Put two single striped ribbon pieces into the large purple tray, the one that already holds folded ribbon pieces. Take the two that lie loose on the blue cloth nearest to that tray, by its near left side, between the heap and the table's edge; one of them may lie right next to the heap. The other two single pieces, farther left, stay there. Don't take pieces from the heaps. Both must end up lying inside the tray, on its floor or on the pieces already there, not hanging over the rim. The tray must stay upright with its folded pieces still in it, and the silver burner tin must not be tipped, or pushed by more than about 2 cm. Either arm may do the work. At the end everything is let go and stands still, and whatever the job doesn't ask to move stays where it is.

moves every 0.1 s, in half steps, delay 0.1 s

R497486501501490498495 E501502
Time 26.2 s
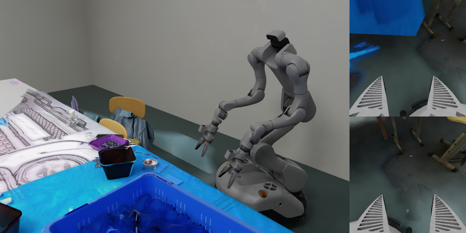C519 R544763782454588486470500596119e657656809 L577764680452587489471496596119e693656700 E500533

R497474503501480496495
R492452506504464495495
R489436509506454495495
R481422521508444494495
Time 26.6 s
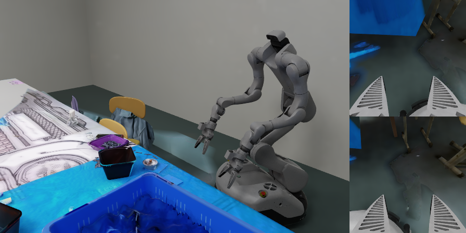C519 R545757781461589478453502588112e652656819 L577764680452587489471496596119e693656700 E500533

R478416522511436491495
R469412532517434493495
R464410535518434495495
R461410536518434495495
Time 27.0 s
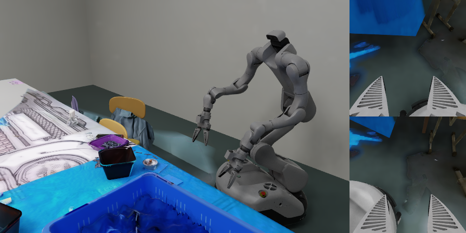C519 R545742782481593470419503558103e631650842 L577764680452587489471496596119e693656700 E500533

R454408532518434495495
R449408530519436493495
R442406525518436495495
R438404518516436495495
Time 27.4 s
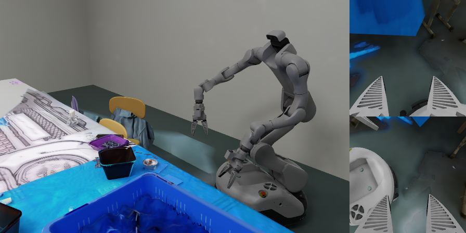C519 R545728787505597478401508513095e605632853 L577764680452587489471496596119e693656700 E500533

R446408512515436492495e393410472
R452414506516434490495e385380465
R442406505513434492495
R434398502511430491495e386338430
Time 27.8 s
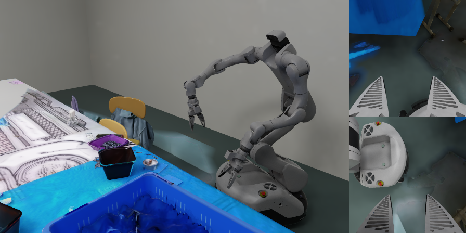C519 R544717792523597496407520470086e586615848 L577764680452587489471496596119e693656700 E500533

R432396502512424489495e394332403
R430396503510420488495e411344384
R426396502507416490495e432362369
R428404494501418492495e456398381
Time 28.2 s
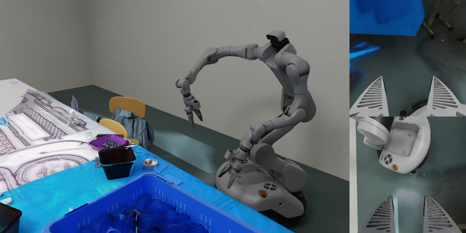C519 R541706796533593516432535436078e570593834 L577764680452587489471496596119e693656700 E500533

R443418488495420490495e476436398
R461438492488422492495
R472452495485426493495
R481466507478432497495
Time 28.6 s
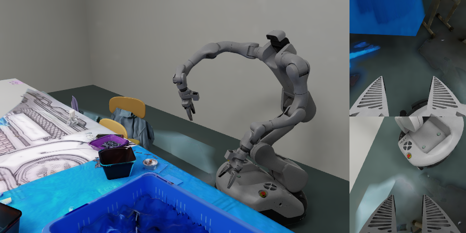C519 R532693796527592529478535409070e565579819 L577764680452587489471496596119e693656700 E500533

R483470501470434501495
R488470505467438506495e512424561
R489474503463442509495e521434585
R492476506467454512495
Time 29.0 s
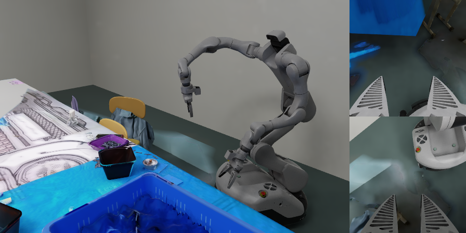C519 R528689797512597519524516404061e567570827 L578764680452587489471496595119e693656700 E500533

R494482500467462512495
R494490498474474510495
R500494500483484507495
R501494498491492503495
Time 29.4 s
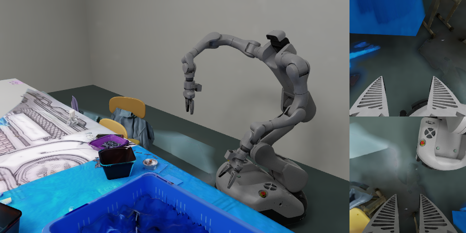C519 R527687798501600503547502412053e572567844 L578764680452587489471496595119e693656700 E500533

R497494495496498501495
R497496497
R496496499
R499498497
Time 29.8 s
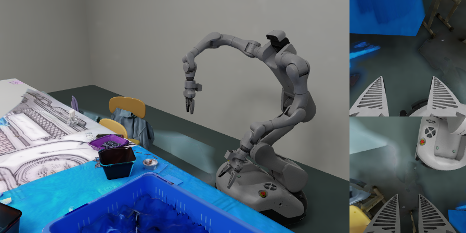C519 R527686798500600500549499413047e573567846 L578764680452587489471496595119e693656700 E500533

R499498497
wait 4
B505499505
B510498510
B515497514
B519496516
B521495517
B521494517
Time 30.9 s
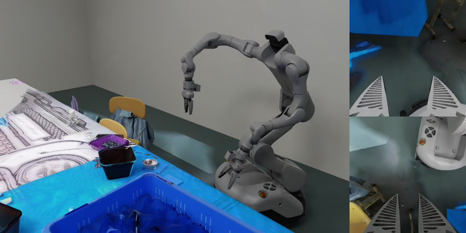C519 R523686794500600500551499414047e569567844 L577764677452587488468496595119e692656701 E500533

B522494517
B522494516
B522494516
B522494516
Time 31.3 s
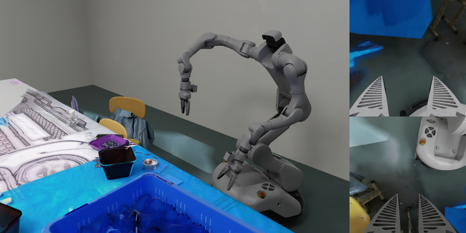C519 R517686788500600500554499416047e561567840 L575764674453587486465496594119e689656701 E500533

B522494516
B521494517
B521494517
B521494517
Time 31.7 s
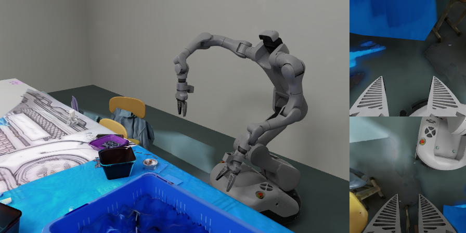C519 R511686783500600500557499418047e554567836 L573764670453587485462496592119e686656701 E500533

B522493517
B522493516
B522493516
B522493516
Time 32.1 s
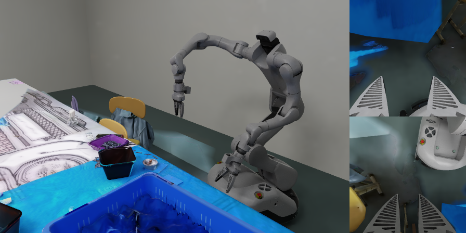C519 R505686777500600500560499420047e546567831 L572764666454587483458496591119e683656702 E500533

B522494516
B521494517
B521494517
B521494517
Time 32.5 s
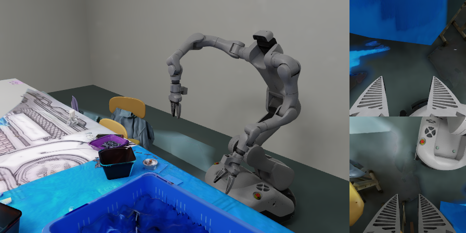C519 R500686771500600500563499422047e539567827 L570764663454587481455496589119e680656702 E500533

B521494517
B522494516
B522493516
B522493516
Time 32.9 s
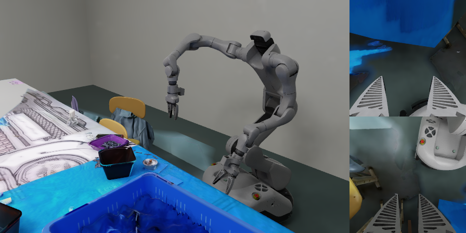C519 R495686765500600500565499424047e532567822 L568764659455587480452496588119e677656702 E500533

B522493516
B522493517
B521494517
B521494517
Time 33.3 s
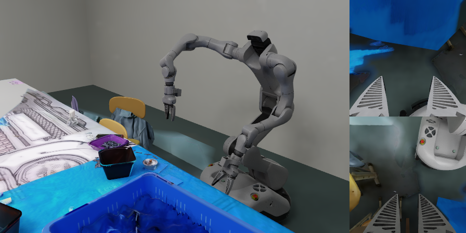C519 R490686759500600500568499426047e525567817 L567764655456587478449496586119e674656702 E500533

B521494516
B521494516
B522494516
B522494516
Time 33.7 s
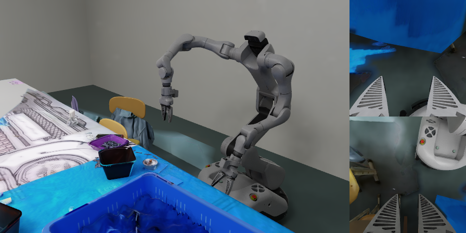C519 R485686752500600500570499429047e518567812 L566764652457587477446496584119e671656702 E500533

B522494517
B522494517
B521494517
B521494516
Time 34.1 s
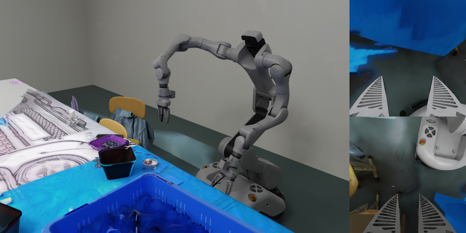C519 R480686746500600500573499431047e511567806 L564764648458587475443496582119e668656702 E500533

B521495516
B522495516
B522495516
B522495517
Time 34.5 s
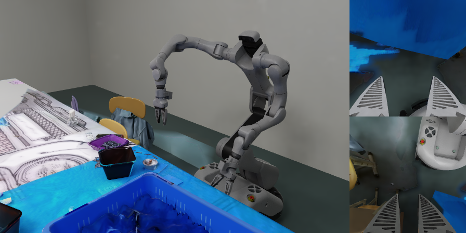C519 R476686739500600500575499434047e504567801 L563764645458587474441496580119e665656702 E500533

B522496517
B522496517
B522496517
B522496516
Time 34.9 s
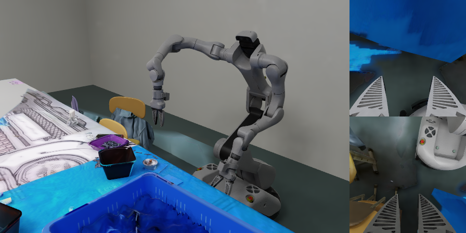C519 R471686732501600500577499437047e498567795 L562764641459587472438496578119e662656702 E500533

B522496516
B522496516
B522496516
B522496517
